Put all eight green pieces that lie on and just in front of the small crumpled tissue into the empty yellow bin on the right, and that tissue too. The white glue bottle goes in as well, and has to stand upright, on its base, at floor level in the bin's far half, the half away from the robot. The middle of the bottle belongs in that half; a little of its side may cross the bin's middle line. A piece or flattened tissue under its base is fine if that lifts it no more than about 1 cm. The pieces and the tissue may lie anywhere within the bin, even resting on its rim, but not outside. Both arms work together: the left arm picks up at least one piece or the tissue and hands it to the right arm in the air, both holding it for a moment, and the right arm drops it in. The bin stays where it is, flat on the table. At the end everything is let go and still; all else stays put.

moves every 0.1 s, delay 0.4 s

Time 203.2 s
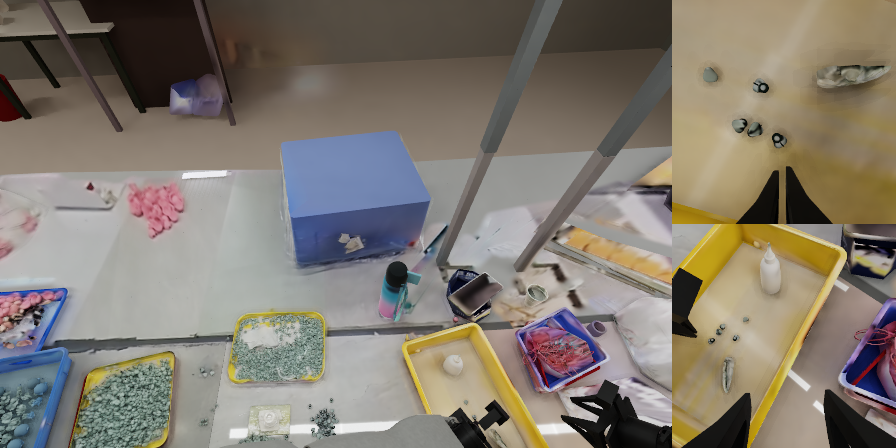C550 R619699290452572551573500568045e643608166 L575740283532593518553499415004e461647247 E500549

L492476507
L478461511e464493515
L462455513e450490518
L451465521500495502508
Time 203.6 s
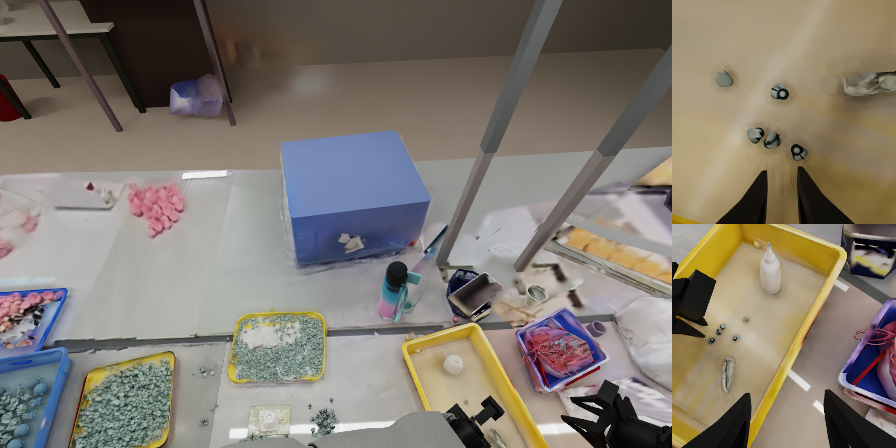C550 R619699290452572551573500568045e643608166 L575742286531593520554500416018e463646248 E500549

L449479523499489502508
L442495516496485503505
L436504505493484503500e456495486
L428509503493483503500e452492487
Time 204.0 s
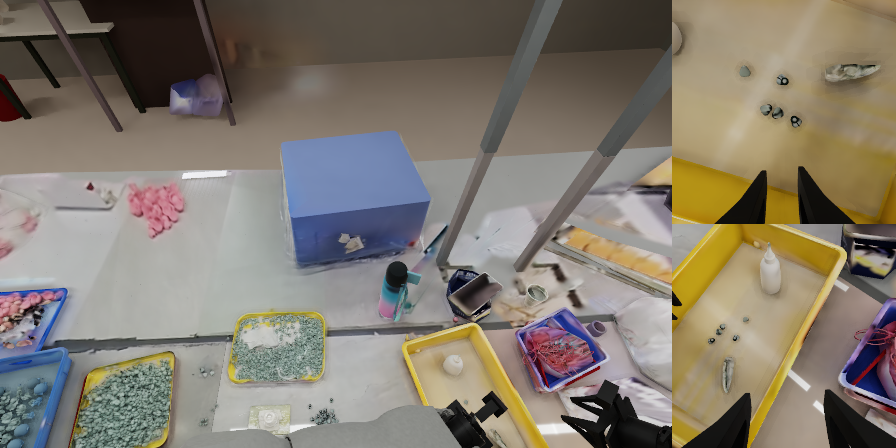C550 R619699290452572551573500568045e643608166 L569726287532592520555499416020e450645250 E500549

L424505515495482503500
L421503523496481503500
L424503516495482502500
L426505511495482503500
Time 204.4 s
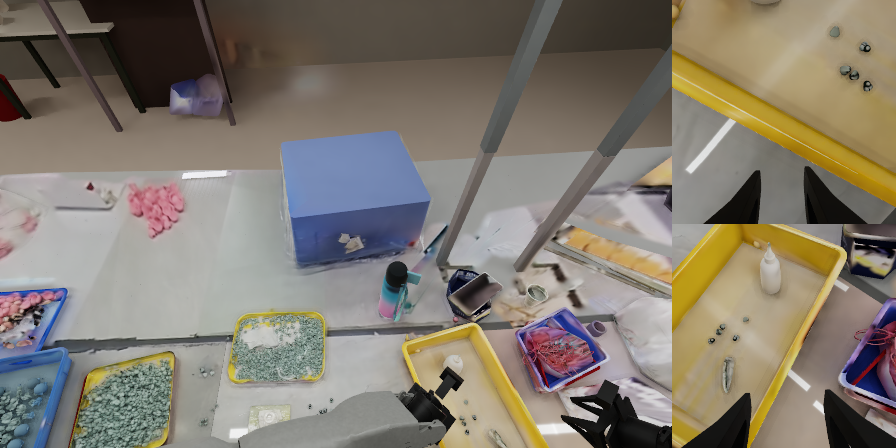C550 R619699290452572551573500568045e643608166 L547722292526595520571495430026e435643246 E500549

L425506510495482503500
L426505511494482503500e462482489
L425503513495482503500e464481492
L424501518496482503500
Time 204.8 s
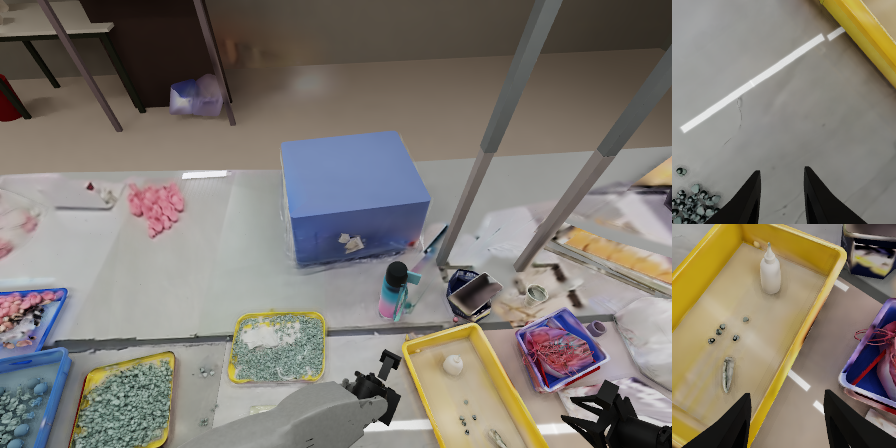C550 R619699290452572551573500568045e643608166 L518723301518596520588494452026e418639239 E500549

L424500520496481503500
L425502515495482503500
L425504512495482503500
L425504512494481503500
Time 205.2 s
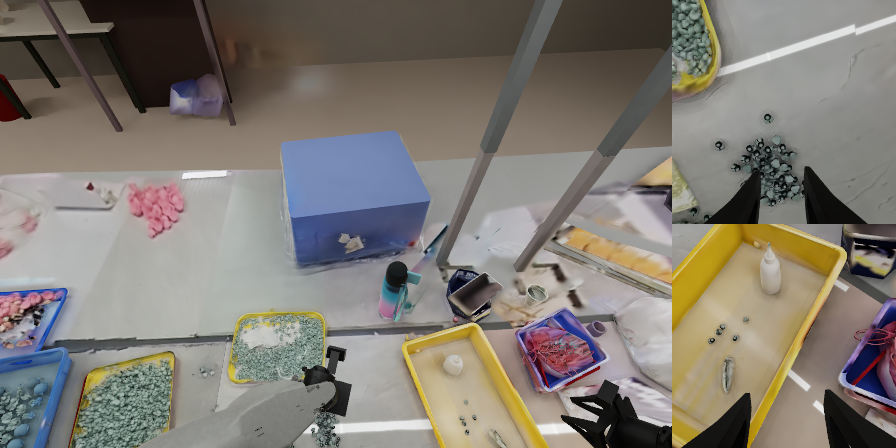C550 R619699290452572551573500568045e643608166 L494726301512598514596492474026e405635234 E500549

L426504514494480503500
L431504516496483503500
L437505514497486503500
L435510513497490502500e485484507
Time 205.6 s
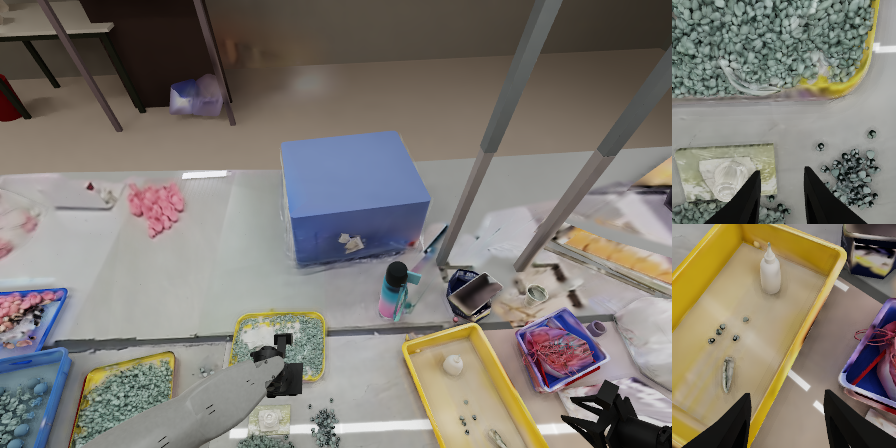C550 R619699290452572551573500568045e643608166 L462726309506599509600494504026e394627230 E500549

L432513515498493501500e487484510
L428513519499493502500
L430509525500493502500
L450507520500495502500
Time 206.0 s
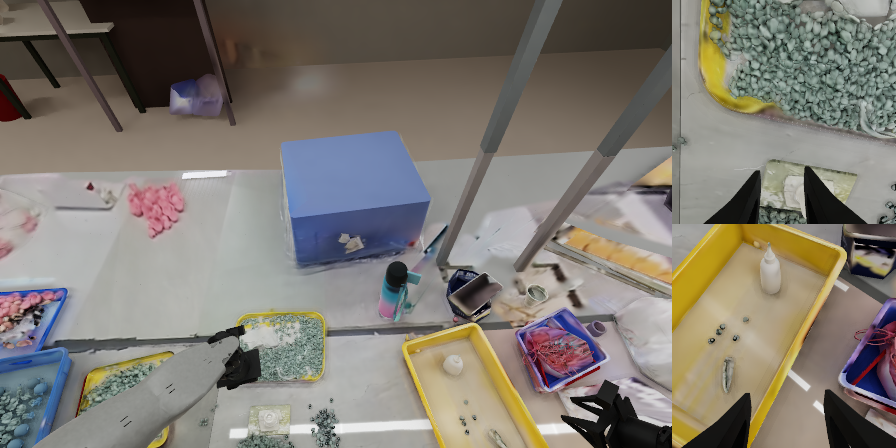C550 R619699290452572551573500568045e643608166 L436729314501600504596498527026e388622229 E500549

L467505513499496501500
L486503509
L496503509
L500502508e500497510
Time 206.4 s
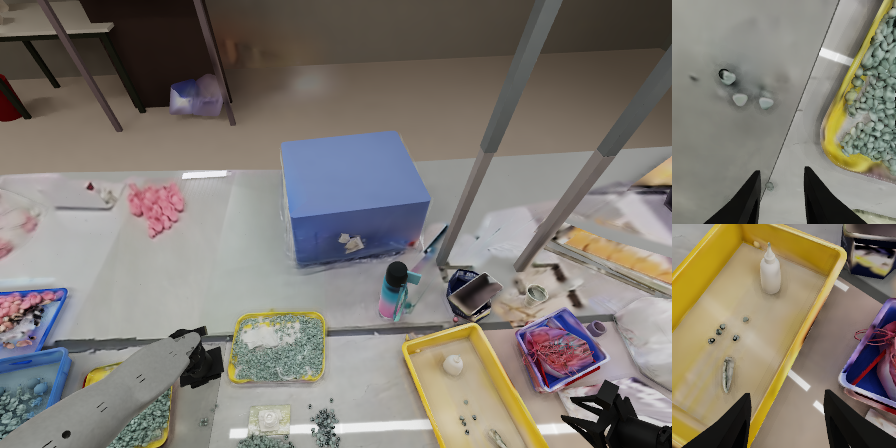C550 R619699290452572551573500568045e643608166 L410736317499600500593501536026e386619232 E500549

L500503507e500496510
L496501510
L494500511
L497502509
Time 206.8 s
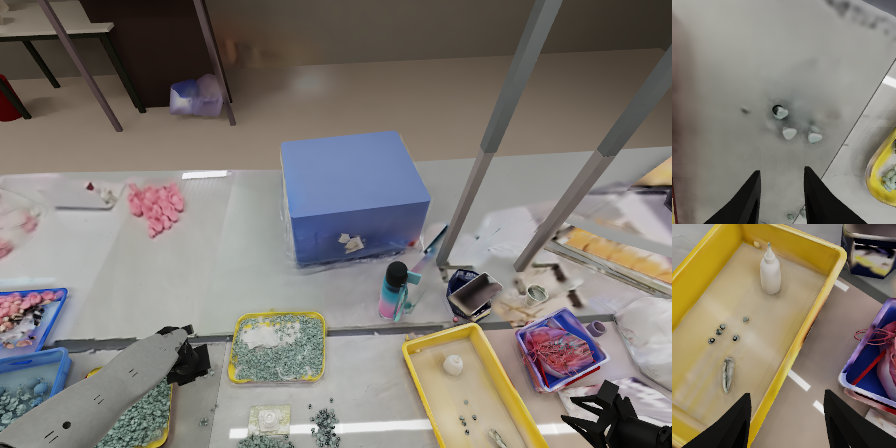C550 R619699290452572551573500568045e643608166 L403739318499600499592502538026e386619234 E500549

L499503508
L502504507
L502503507
L501500507e500497508
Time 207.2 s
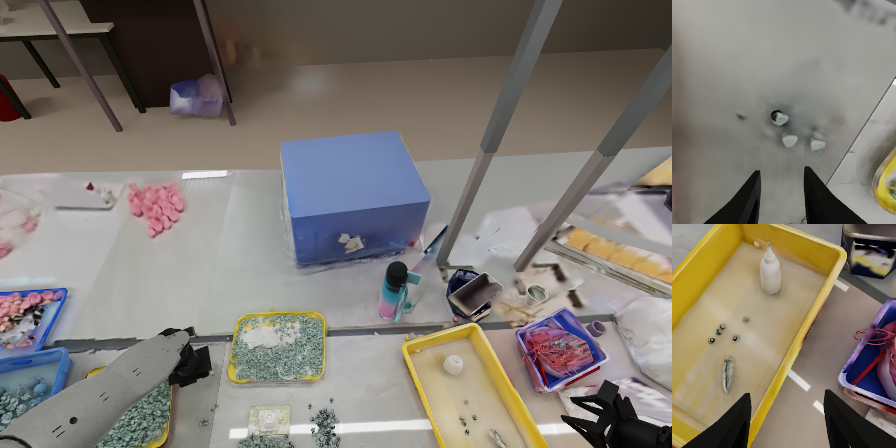C550 R619699290452572551573500568045e643608166 L402741319499600498592502538026e387619236 E500549

L500497507e498495507
L499494510
L497493511
L497494509
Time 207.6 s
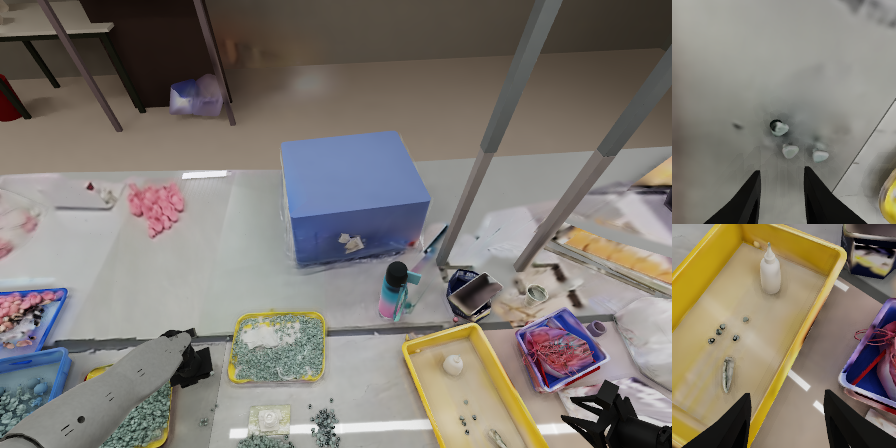C550 R619699290452572551573500568045e643608166 L402744319499600499592501538026e389620237 E500549

L497495507
L498496506
L499498504
hold
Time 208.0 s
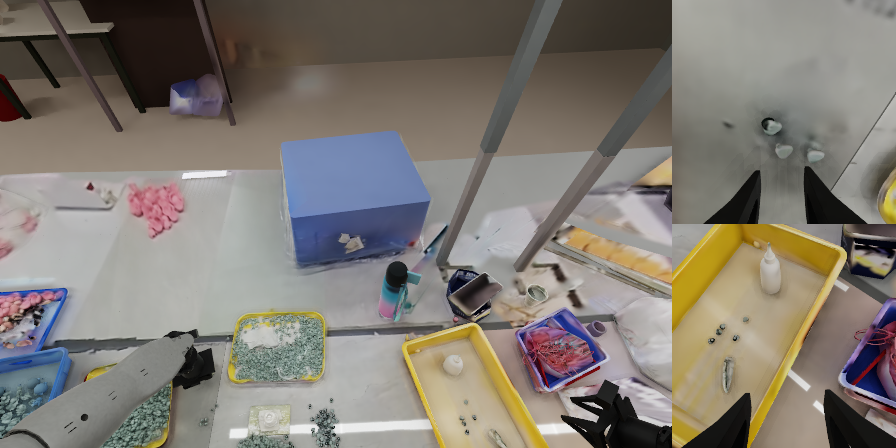C550 R619699290452572551573500568045e643608166 L404745318499600498593501538026e389620238 E500549

hold
hold
hold
L495493505
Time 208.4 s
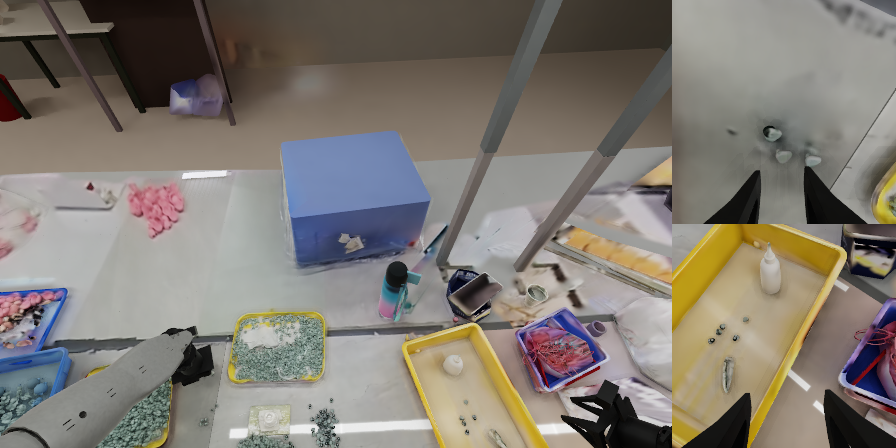C550 R619699290452572551573500568045e643608166 L403744320499600499593501538026e388619239 E500549

L491487511
L490490512
L491496511
L496504503
L499508500
L504509498
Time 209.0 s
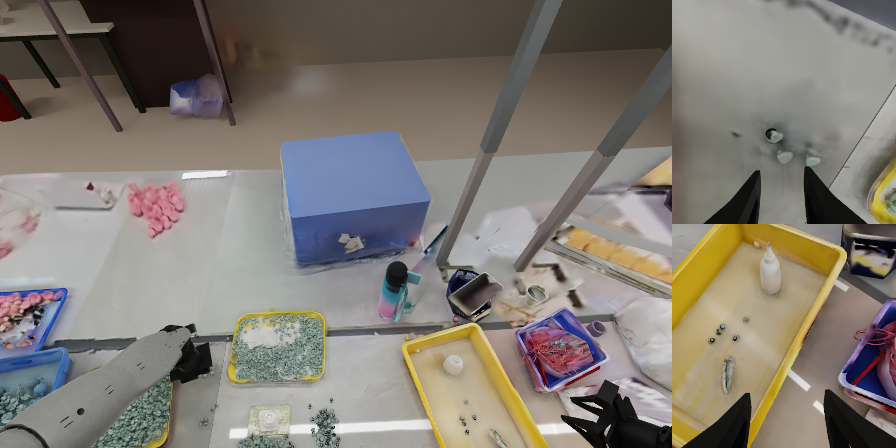C550 R619699290452572551573500568045e643608166 L402742322500600499593500538026e388619240 E500549

L505509498e503499507
L504505499e500497506
L500499504
L499497506
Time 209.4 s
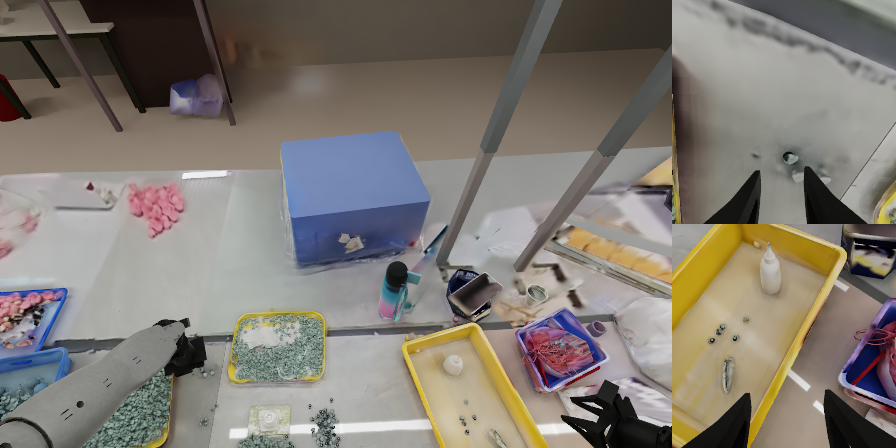C550 R619699290452572551573500568045e643608166 L398742325499600500592501539026e388618241 E500549

L500499503
hold
hold
hold
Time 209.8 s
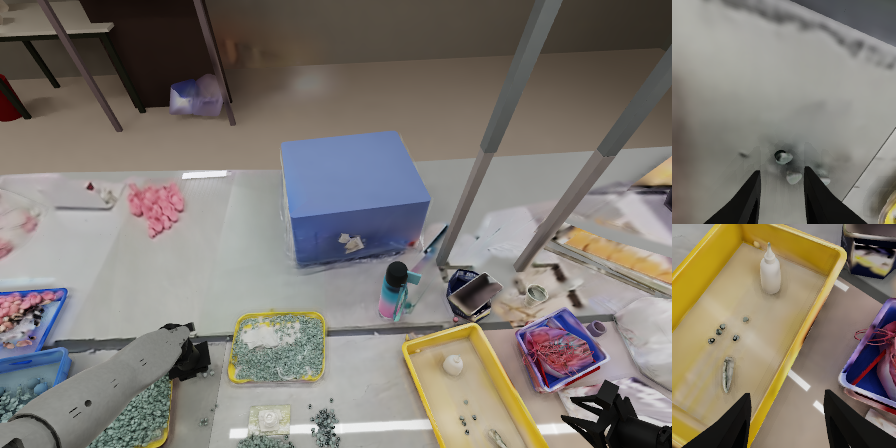C550 R619699290452572551573500568045e643608166 L400744323500600499593501538026e389619243 E500549

L500502500
L500503500
L500504500
L503504502
L504505502
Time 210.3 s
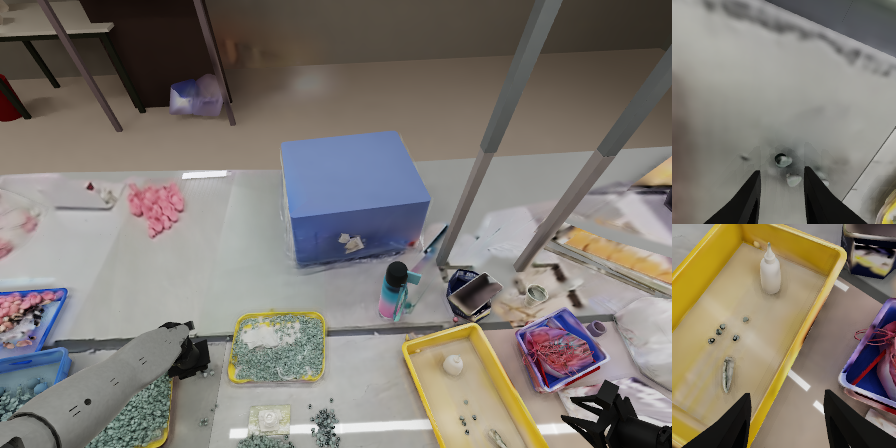C550 R619699290452572551573500568045e643608166 L399744324499600499593501538026e389619243 E500549

L503504502
L502504501
L501503501e500497506
L501503501e499496506
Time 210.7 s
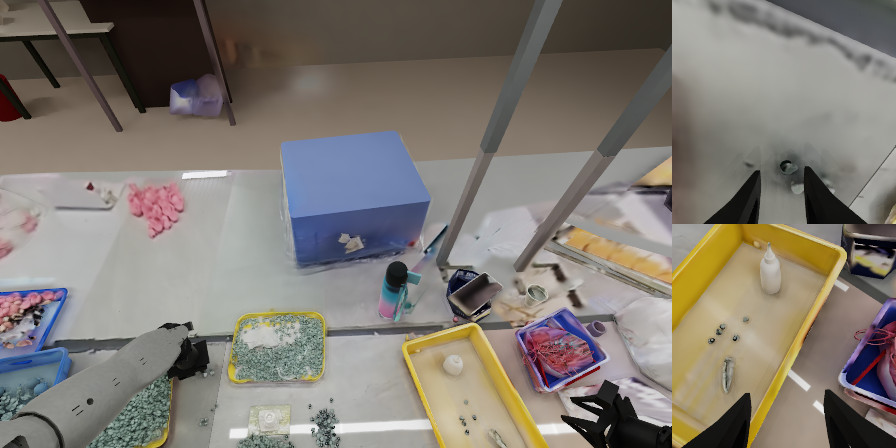C550 R619699290452572551573500568045e643608166 L399746324499600499592501539026e390619244 E500549

L501500504
L501501503
L501502500
L502503499500500500480
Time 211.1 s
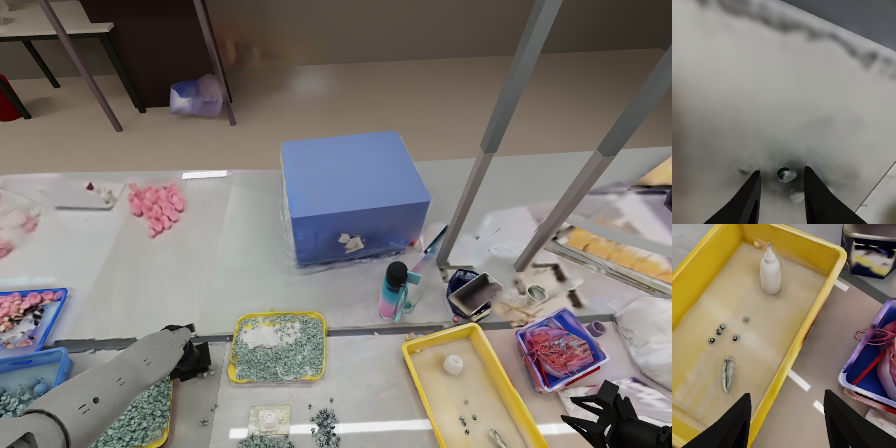C550 R619699290452572551573500568045e643608166 L399748324499600499593501538026e391620245 E500549

L503504498500500500480
L501504497500500501491
L502502497
L502502497
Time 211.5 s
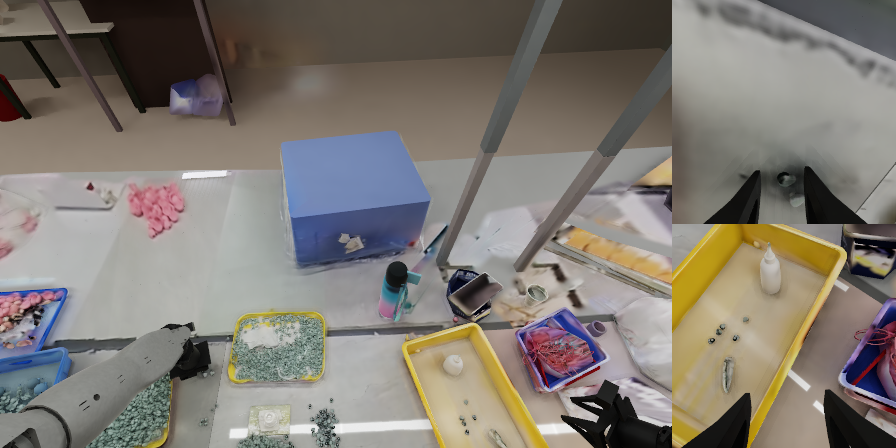C550 R619699290452572551573500568045e643608166 L399748325500600500592500538021e391619246 E500549

L502502497
L502502496
L501502497
L501502497
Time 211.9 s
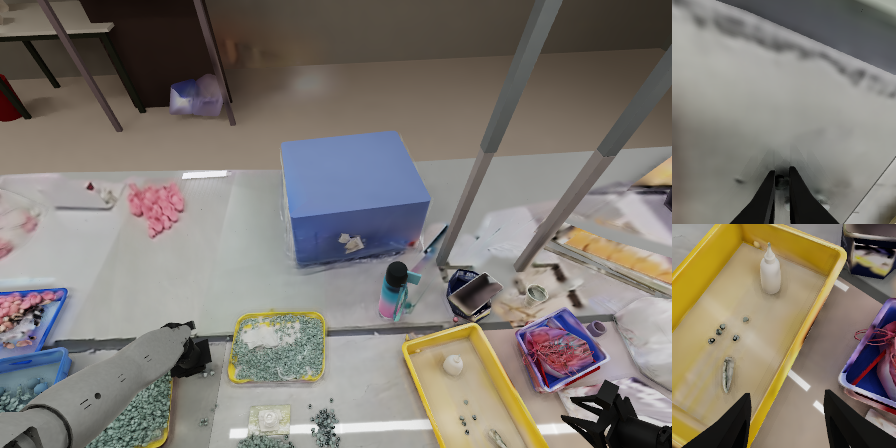C550 R619699290452572551573500568045e643608166 L399747326500600501592500539008e391619246 E500549

L501502497
L502502497
L502502497
L502501498
L501501498
L501501498
L501501498
L501501498
L501501498
L501501498
L501501498
L501501498
L501501498
L499497500
L496493502
L494483501
L495473502
L507463494502501500500
L518458487503502501500
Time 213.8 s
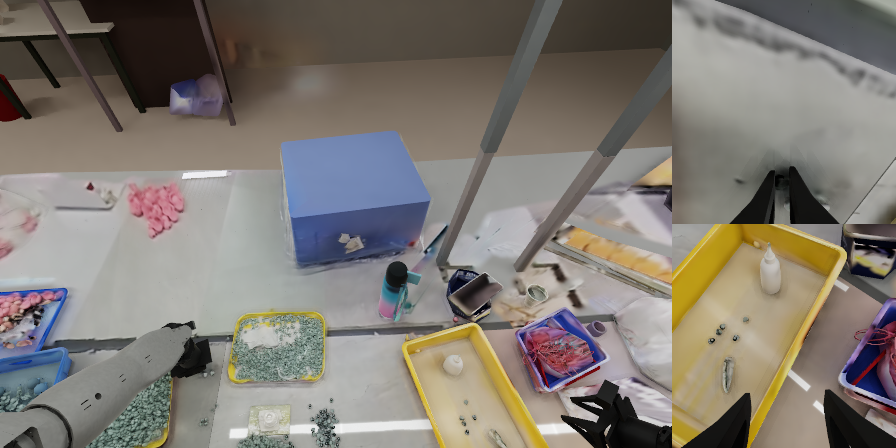C550 R619699290452572551573500568045e643608166 L399747326499600501592501538008e391619246 E500549

L536468473503504499500
L544480465502506499500
L554487469502508499500
L559488478503509499500
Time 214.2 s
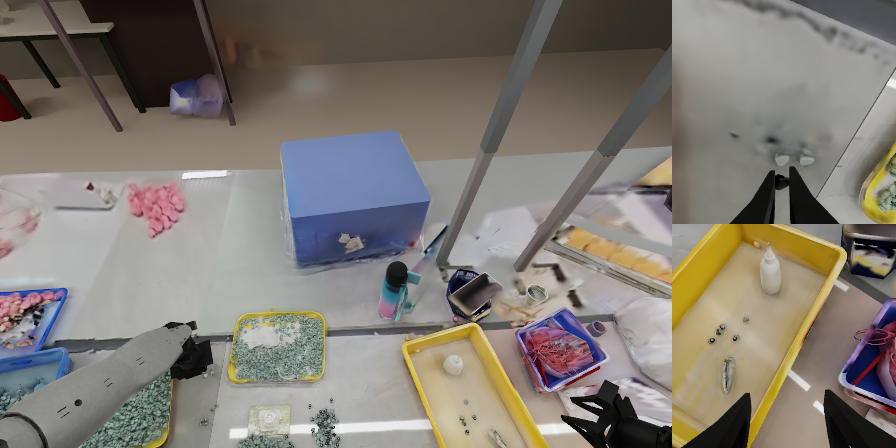C550 R619699290452572551573500568045e643608166 L403741323499600499593501537008e386616243 E500549

L562487498505513498500
L566488509506517497500
L570487518507517497500
L571485521507516497500
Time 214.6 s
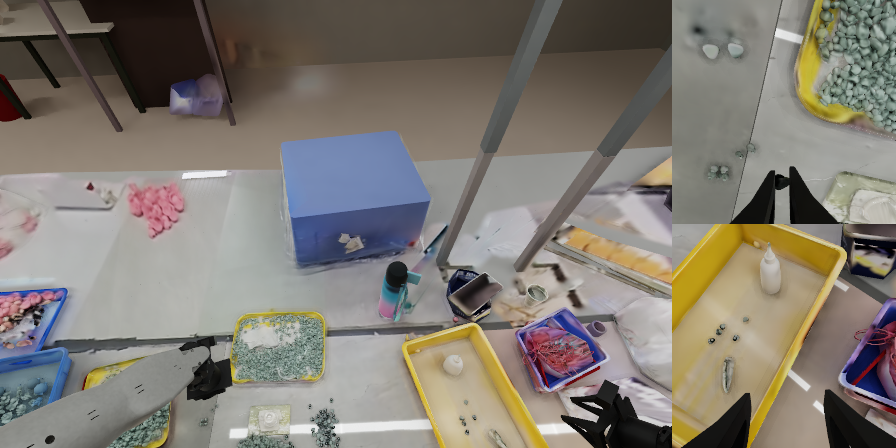C550 R619699290452572551573500568045e643608166 L424733307500600502596500528008e380612234 E500549

L570486520507517498500e527522515
L569487518507517498500e530522514
L570489513506516497500
L570490509506517497500
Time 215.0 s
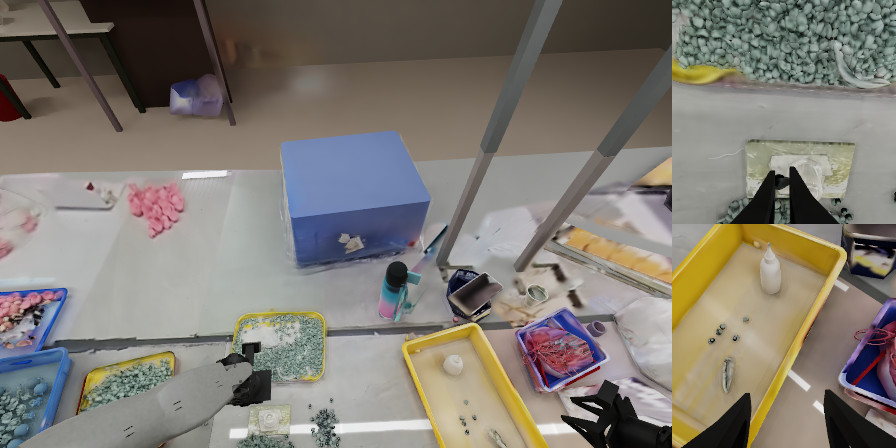C550 R619699290452572551573500568045e643608166 L450731306503600508600496506008e385617236 E500549

L570489508506518498500
L570486511507517497500
L570486508507516497500
L569487504507516498500
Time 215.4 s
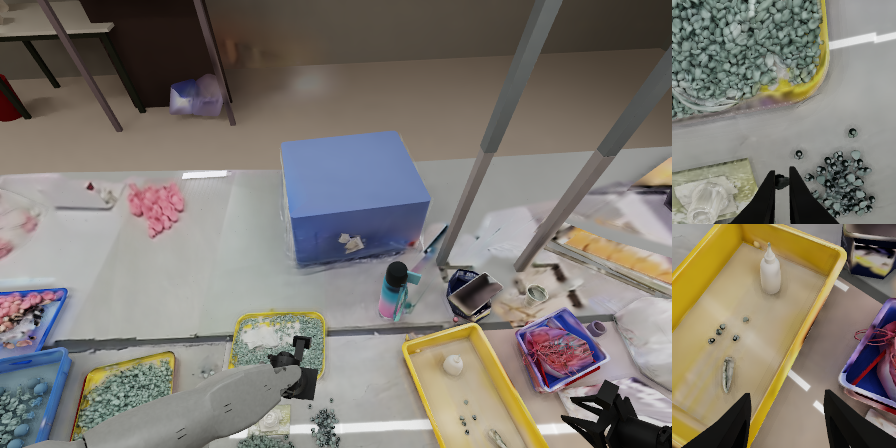C550 R619699290452572551573500568045e643608166 L477729308508599514598495481008e397626241 E500549

L568490497506516498500
L568490495505516498500
L566490494505515498500
L566490493506515498500
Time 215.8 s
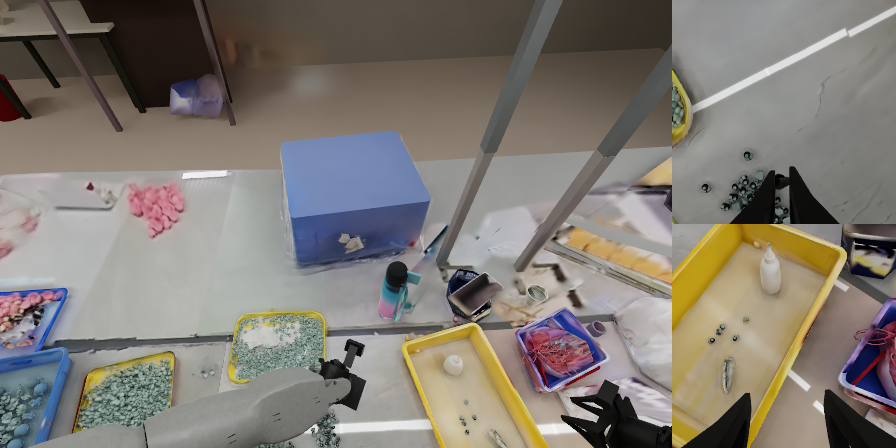C550 R619699290452572551573500568045e643608166 L506727306515597518590494456008e410632248 E500549

L566490490506515498500
L566490488506516497500
L563494491506517497500
L558498494507518498500
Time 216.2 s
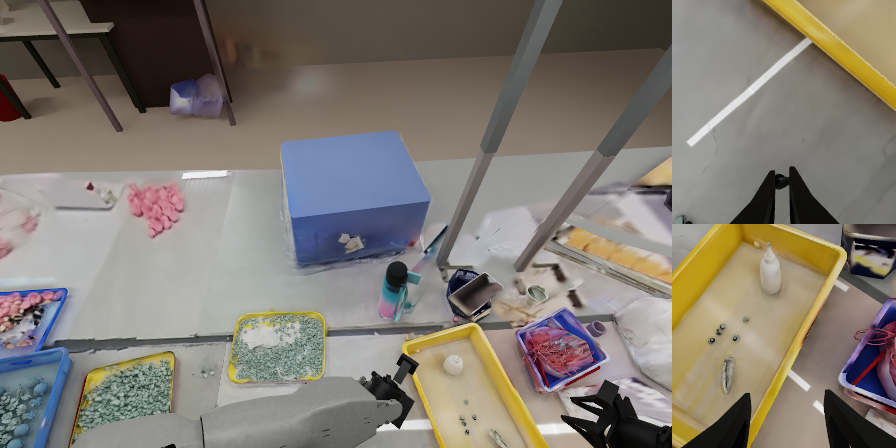C550 R619699290452572551573500568045e643608166 L533726299521596520577496437008e425637254 E500549

L549514500506510499500
L545528503503502499500
L530533504e543510484
L519532500e533510481
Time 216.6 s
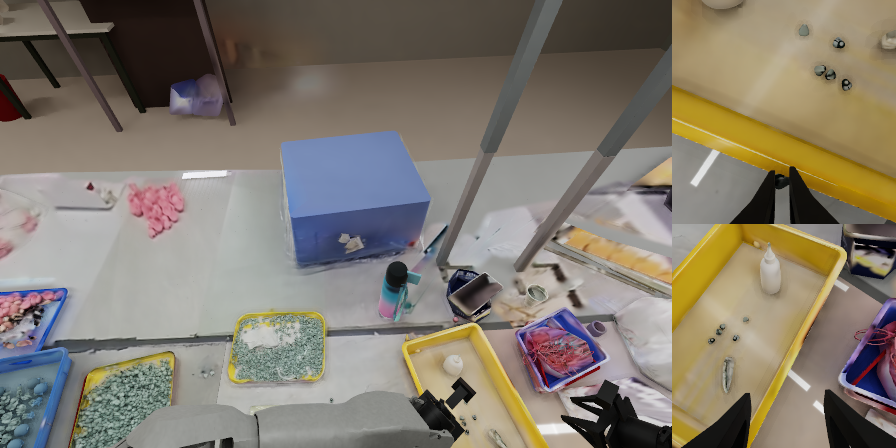C550 R619699290452572551573500568045e643608166 L558726289530594519559498419008e442640259 E500549

L508523498
L500514504
L498503510501499501512
L498497514502499500512e501502496
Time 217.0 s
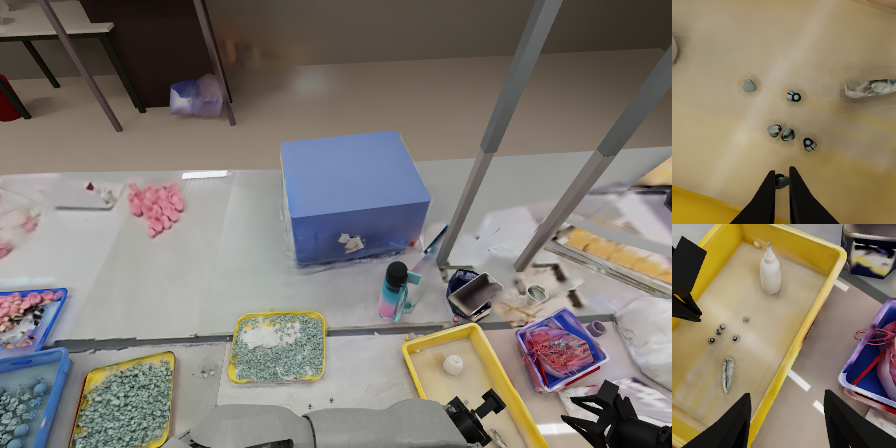C550 R619699290452572551573500568045e643608166 L575736288532592521553501416008e459642259 E500549

L495486513501499500508e490502496
L489477510
L474464508
L458455516
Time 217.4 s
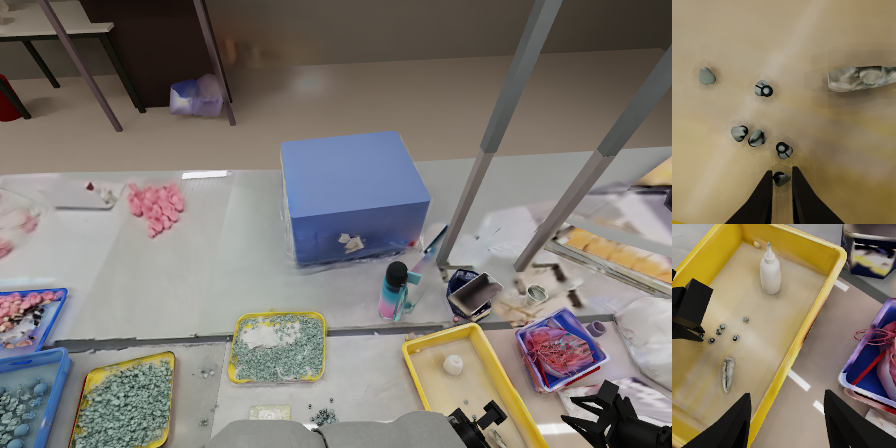C550 R619699290452572551573500568045e643608166 L576742285531593520554500416015e463644254 E500549

L438466525500497503508
L425481530499496505508
L418495531499496507505
L417501529498497506500e441475517
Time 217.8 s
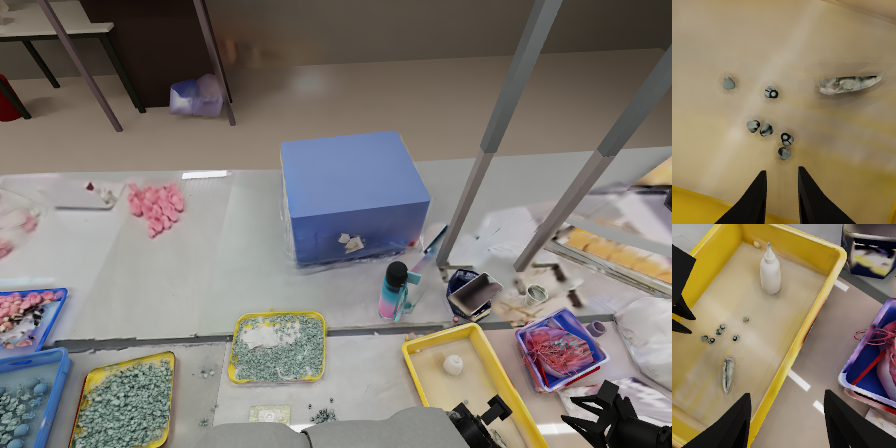C550 R619699290452572551573500568045e643608166 L574731285533593519553499415019e456644253 E500549

L420502528498497506500e444471518
L421498533499496505500
L423496535500496505500
L423498529499496505500
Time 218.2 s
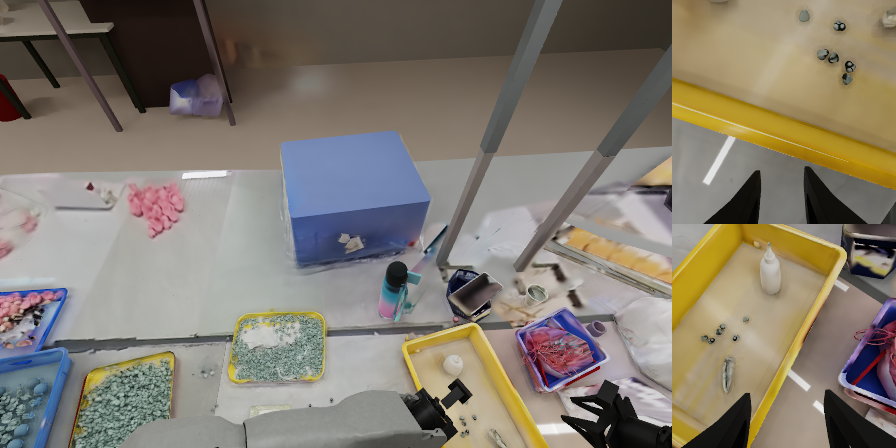C550 R619699290452572551573500568045e643608166 L548724290527595516556498417026e434639255 E500549

L422499529499496506500
L422498528498497506500e457467506
L422498528498497505500e460466505
L422496531499496505500
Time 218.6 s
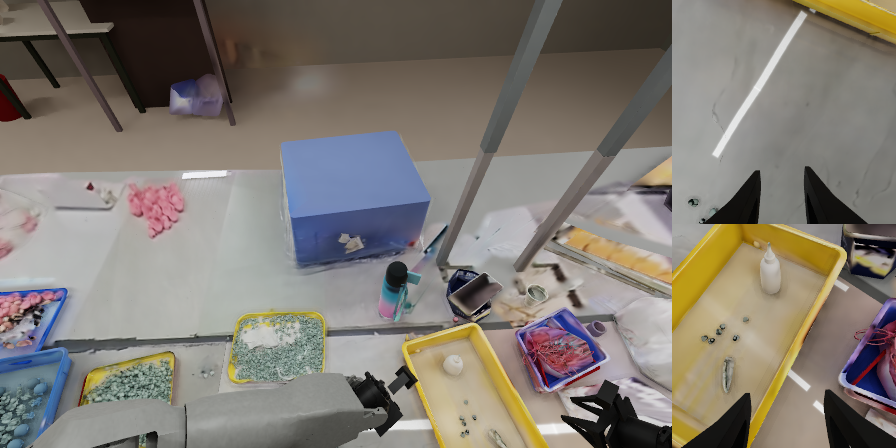C550 R619699290452572551573500568045e643608166 L520726297520597513559499419026e414630258 E500549

L421496532500496506500
L422496531500496506500
L422497529499496505500
L422497529499496505500
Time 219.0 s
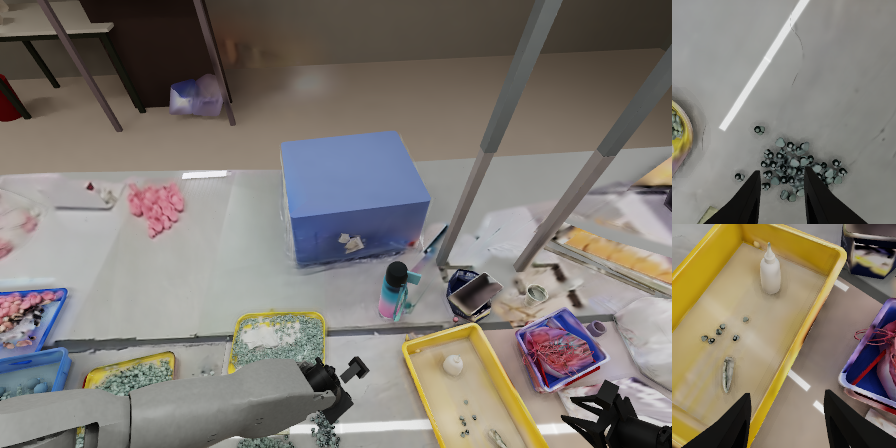C550 R619699290452572551573500568045e643608166 L492728301514599507561497421026e399619258 E500549

L422498531500496506500e479480493
L423499531500496505500e483484492
L424505526500497504500
L424510521500498503500
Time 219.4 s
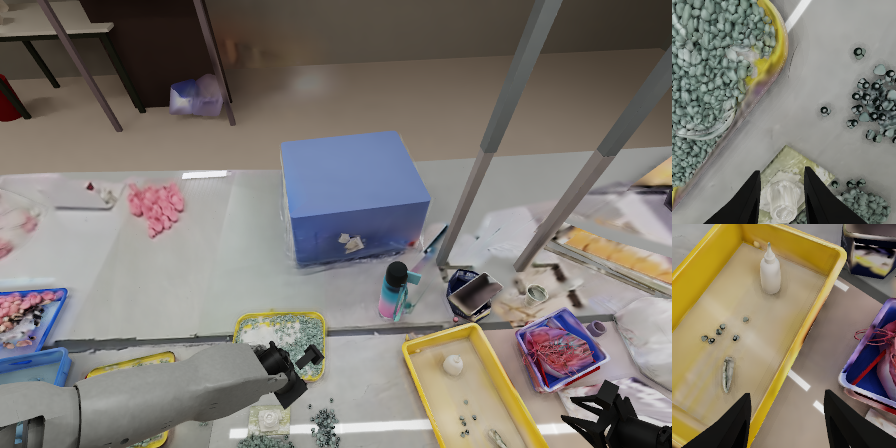C550 R619699290452572551573500568045e643608166 L464729307508600503564498423026e388610257 E500549

L428511523500498503500
L432509526501497503500e498501495
L449504527502498502500e500505494
L465504517502498501500
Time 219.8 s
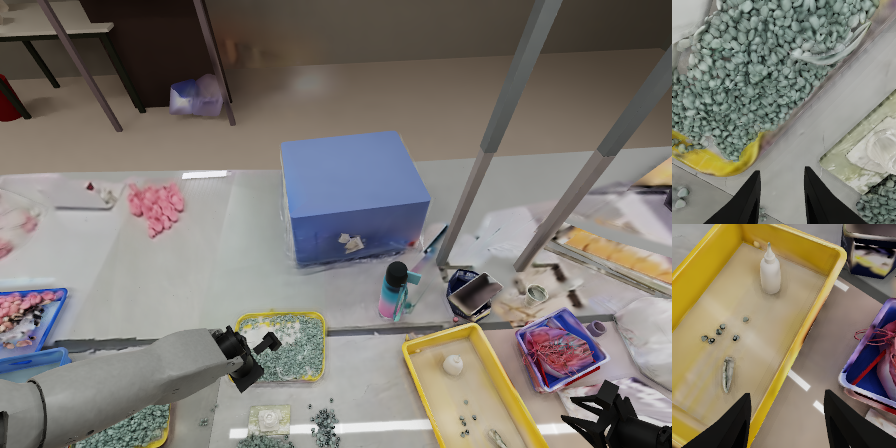C550 R619699290452572551573500568045e643608166 L437732315503600501566499425026e383604255 E500549

L481507501
L492505502
L497501509
L497500511
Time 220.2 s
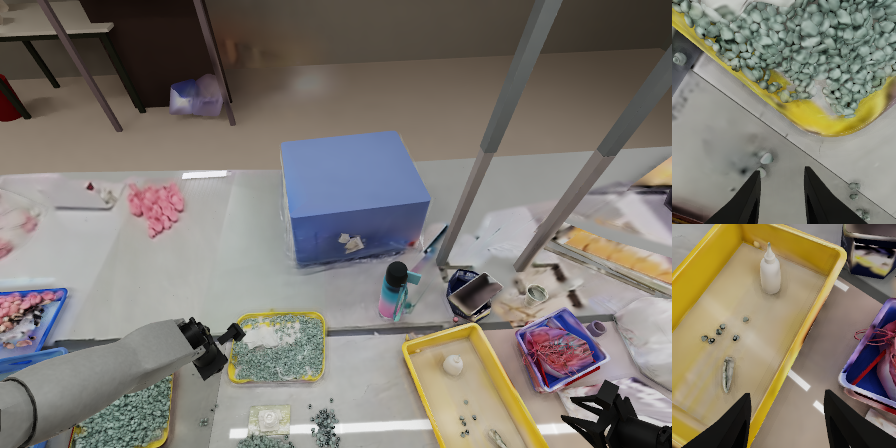C550 R619699290452572551573500568045e643608166 L412736323499600502567502426026e382604253 E500549

L495500511
L494501510e504506498
L496502509e504507497
L498504504
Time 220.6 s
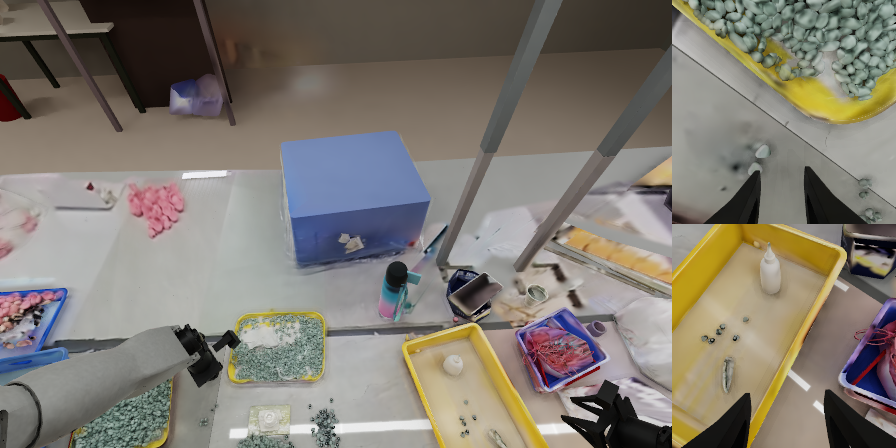C550 R619699290452572551573500568045e643608166 L410741320500600500567500426026e383605253 E500549

L499504503
L498502506
L497498508
L497496508
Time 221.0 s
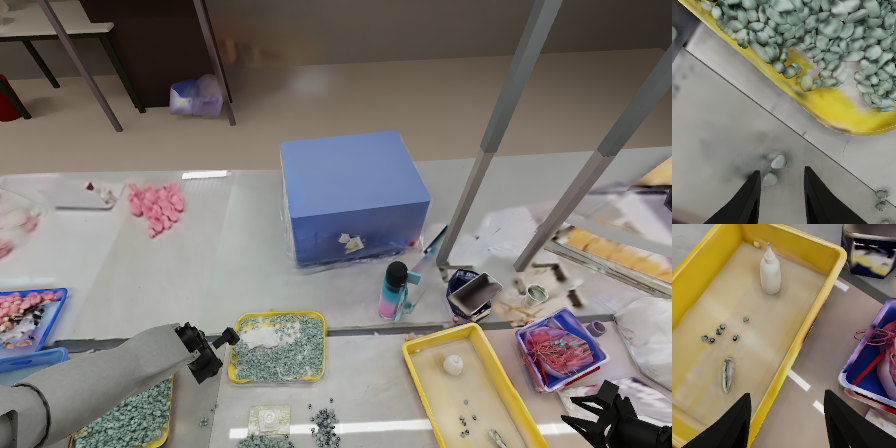C550 R619699290452572551573500568045e643608166 L409743322499600501567501426026e384608253 E500549

L497495508
L497495508
L497495508
L497495508
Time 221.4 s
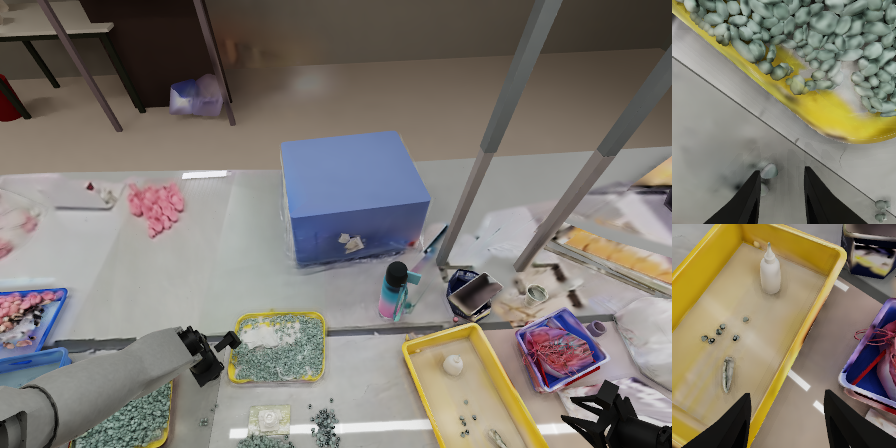C550 R619699290452572551573500568045e643608166 L409745321500600501567501426026e386609253 E500549

L497495507
L498497504
L499498503
L500498503
L500498502
L500499502
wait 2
L499501500
L498502500
L497503500
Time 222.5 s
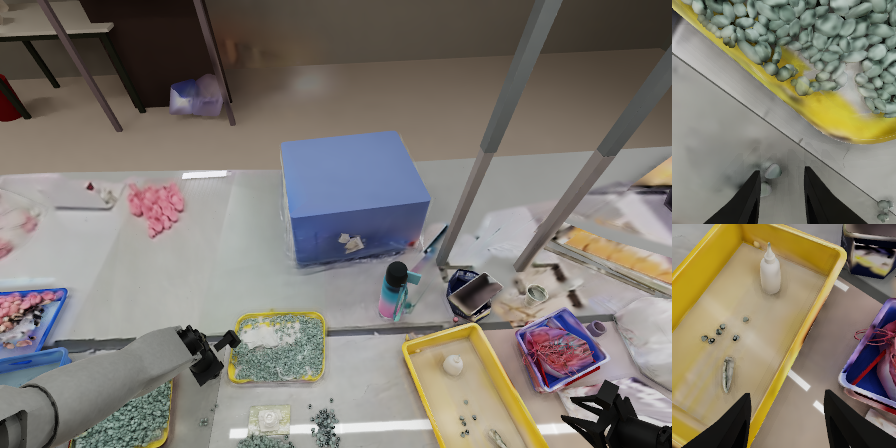C550 R619699290452572551573500568045e643608166 L409745322500600501567501426026e386609253 E500549

L497504499
L499504498
L501504498
L500505498
L500505498
L501504498
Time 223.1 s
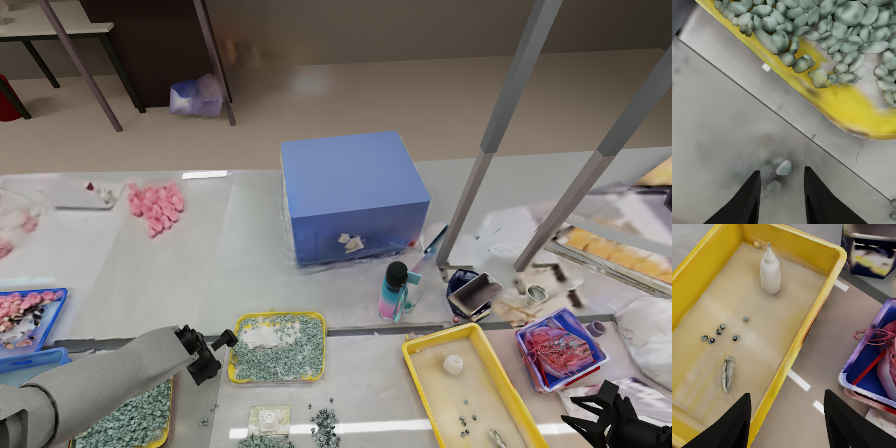C550 R619699290452572551573500568045e643608166 L407745323499600501568501427026e386609253 E500549

L502504499
L502504498
L502504498
L502505497
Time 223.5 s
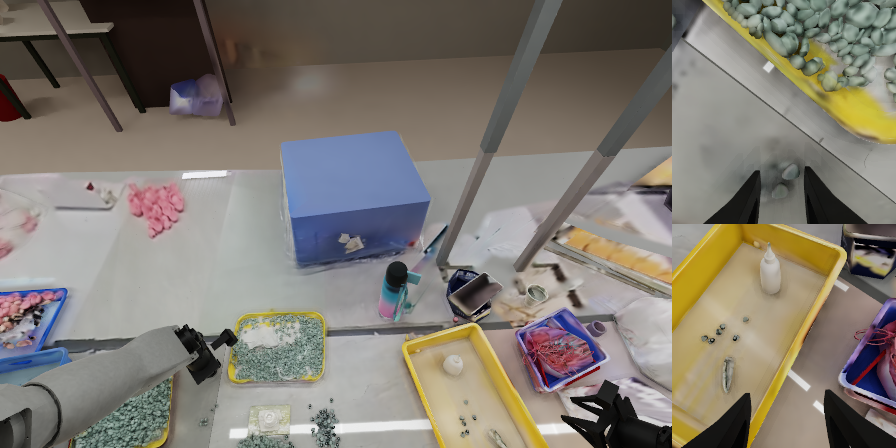C550 R619699290452572551573500568045e643608166 L406746324499600502568502427026e387610254 E500549

L501505497
L502505495499500500480
L502505493499500500480
L502504494499500500491
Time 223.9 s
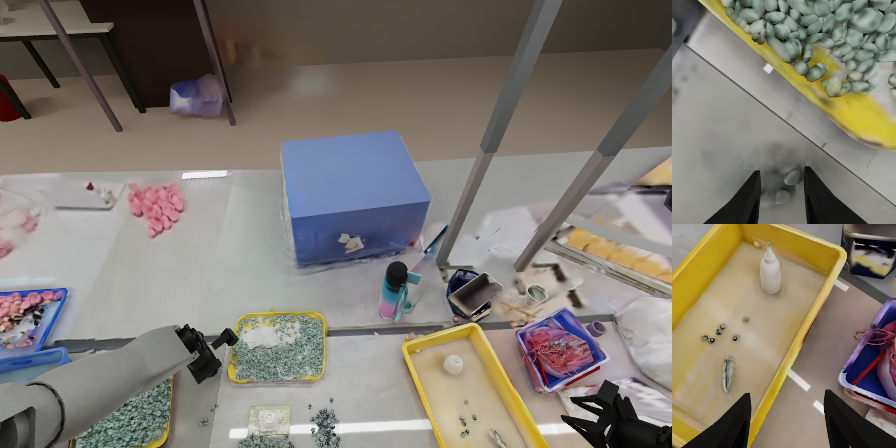C550 R619699290452572551573500568045e643608166 L406747324499600502568502427026e387610254 E500549

L502504494
L502504494e501505495
L502504494
L501505491
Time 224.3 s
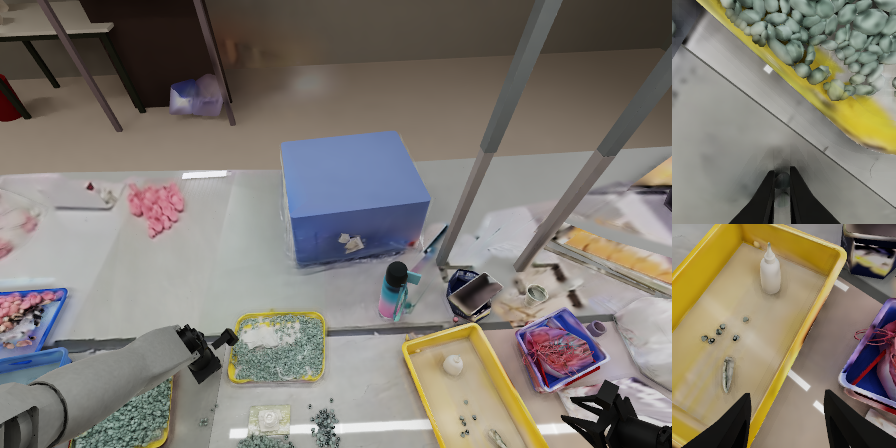C550 R619699290452572551573500568045e643608166 L407747324499600502568502427009e388611254 E500549

L501504494
L501503494
L501503494
L501503494
